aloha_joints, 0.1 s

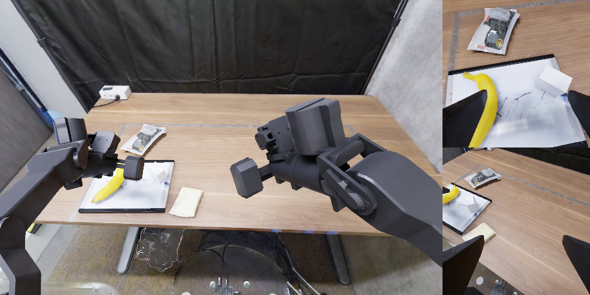R joints 33 79 79 -38 3 2, 341 -35 280, 68 39 -62, 50 -87 0, 86. L joints 19 96 71 -28 18 22, 431 340 142, 65 -10 -75, -17 -99 -1, 86. Camera 46 38 629, 68 2 -73, 2 -100 -1
[0.329, 1.672, 1.247, -0.484, 0.315, 0.390, 1.00, 0.582, 1.376, 1.377, -0.666, 0.046, 0.035, 1.00]

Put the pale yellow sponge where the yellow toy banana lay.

[0.198, 1.639, 1.128, -0.363, 0.249, 0.300, 1.00, 0.582, 1.376, 1.377, -0.666, 0.046, 0.035, 1.00]
